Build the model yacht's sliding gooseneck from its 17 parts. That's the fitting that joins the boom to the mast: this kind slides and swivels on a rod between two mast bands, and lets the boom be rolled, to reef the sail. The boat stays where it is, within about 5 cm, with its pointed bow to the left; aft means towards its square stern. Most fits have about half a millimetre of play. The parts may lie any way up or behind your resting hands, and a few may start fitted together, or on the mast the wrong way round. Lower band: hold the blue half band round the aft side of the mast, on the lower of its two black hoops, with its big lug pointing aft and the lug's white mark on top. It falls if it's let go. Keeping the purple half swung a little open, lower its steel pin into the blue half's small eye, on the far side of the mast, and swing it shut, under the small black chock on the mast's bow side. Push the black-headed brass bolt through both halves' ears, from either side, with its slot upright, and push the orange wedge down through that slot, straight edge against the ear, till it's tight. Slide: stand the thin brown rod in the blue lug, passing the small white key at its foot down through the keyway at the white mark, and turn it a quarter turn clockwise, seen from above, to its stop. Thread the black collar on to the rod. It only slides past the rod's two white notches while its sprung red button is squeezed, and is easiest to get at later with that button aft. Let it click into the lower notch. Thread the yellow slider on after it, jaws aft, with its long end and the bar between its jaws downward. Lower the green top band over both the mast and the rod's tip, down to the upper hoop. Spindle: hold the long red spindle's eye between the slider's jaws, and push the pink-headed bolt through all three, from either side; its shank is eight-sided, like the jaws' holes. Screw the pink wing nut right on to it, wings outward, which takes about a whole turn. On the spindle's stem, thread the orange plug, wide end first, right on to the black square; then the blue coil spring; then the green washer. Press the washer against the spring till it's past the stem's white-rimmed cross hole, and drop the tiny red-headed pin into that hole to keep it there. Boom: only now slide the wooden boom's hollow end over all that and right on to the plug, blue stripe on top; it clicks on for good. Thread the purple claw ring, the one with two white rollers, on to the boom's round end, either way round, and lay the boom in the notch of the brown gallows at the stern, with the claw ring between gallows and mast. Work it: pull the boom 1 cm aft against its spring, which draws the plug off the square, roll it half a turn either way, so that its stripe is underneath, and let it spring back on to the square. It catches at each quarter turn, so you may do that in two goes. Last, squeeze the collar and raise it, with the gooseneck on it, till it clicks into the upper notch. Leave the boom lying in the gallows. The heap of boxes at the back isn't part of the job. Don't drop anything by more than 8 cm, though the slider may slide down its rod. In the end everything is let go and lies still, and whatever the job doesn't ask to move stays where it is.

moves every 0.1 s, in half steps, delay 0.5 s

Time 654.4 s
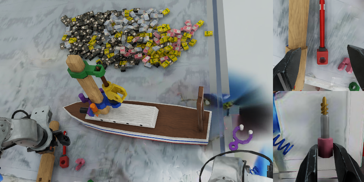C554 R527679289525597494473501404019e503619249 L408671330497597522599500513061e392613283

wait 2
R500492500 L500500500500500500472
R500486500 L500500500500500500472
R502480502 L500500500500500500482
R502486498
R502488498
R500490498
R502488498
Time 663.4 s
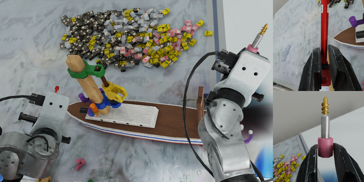C554 R533609344546501589585527455019e518610257 L421629335472544585577563493009e405622277

R444450519514472464490 L545478503518526514492
R443458515512472464490 L547480503518526514492
R443460515512472464490 L548482500516526512492e498488518
R443466513510472465490 L548484500516526512492e500488518
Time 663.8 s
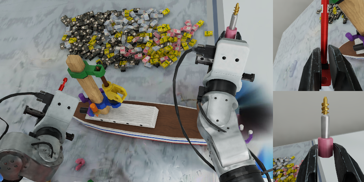C554 R524600349527487595596512474019e520608259 L427622337481532593570571489009e404620281

R443468511510472465490 L544482501516524512492
R444476507508472465490 L547486503518526512492
R446480504508472465490 L548490500516526512492
R448486504508472463490 L546496499516526512492
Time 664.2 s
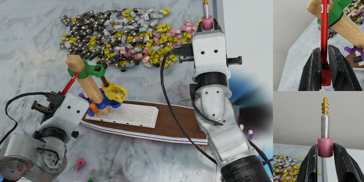C554 R513594352505479598599492493019e522606262 L435618338494521597561578487009e401616286

R450490504508472463490 L546500499514526512492
R452496502506474463490 L544502499514526512492
R454500499504474463490 L546504499514526512492
R458504499503476461490 L544506497514526512492
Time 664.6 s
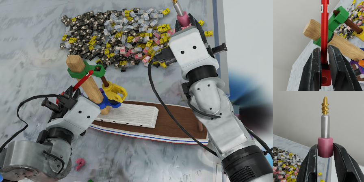C554 R502591353482478596595472511019e524603264 L443615338508512599553583486009e401613290

R460508499503476461490 L544508499514526512492
R464514498503476461490 L542510499516526512492
R468518498502476462490 L544510497516526512492
R474522499500478462490 L542514497516526512492
